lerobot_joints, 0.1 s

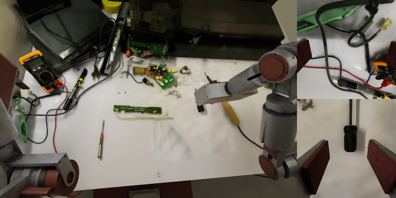R joints 134 -91 -105 -93 12 129 15, 441 -210 83, 10 1 -99, 9 -100 0, 41. L joints -119 -107 84 -103 24 130 -79, 467 430 81, -1 0 -100, 100 3 -1, 84. Camera 259 77 624, 34 -12 -93, -7 -99 10
{"right_j1.pos": 133.9, "right_j2.pos": -90.8, "right_j3.pos": -105.3, "right_j4.pos": -92.5, "right_j5.pos": 11.6, "right_j6.pos": 129.1, "right_j7.pos": 14.9, "right_grip.pos": 49, "left_j1.pos": -119.4, "left_j2.pos": -107.0, "left_j3.pos": 83.5, "left_j4.pos": -102.9, "left_j5.pos": 23.6, "left_j6.pos": 129.9, "left_j7.pos": -79.0, "left_grip.pos": 100}

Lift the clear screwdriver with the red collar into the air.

{"right_j1.pos": 133.5, "right_j2.pos": -90.7, "right_j3.pos": -105.2, "right_j4.pos": -92.8, "right_j5.pos": 11.7, "right_j6.pos": 129.1, "right_j7.pos": 14.9, "right_grip.pos": 50, "left_j1.pos": -119.0, "left_j2.pos": -106.8, "left_j3.pos": 85.8, "left_j4.pos": -103.5, "left_j5.pos": 22.0, "left_j6.pos": 130.1, "left_j7.pos": -78.1, "left_grip.pos": 100}
